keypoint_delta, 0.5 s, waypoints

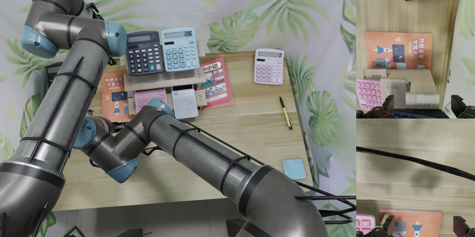R -238 828 239, -4 95 31, -99 0 -13, 88. L -217 710 469, 25 97 3, -13 0 99, 87. Camera 922, 0 95 31, 100 0 0

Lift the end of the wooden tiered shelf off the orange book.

R499509515460500494540500505 L504512503500500500500501500
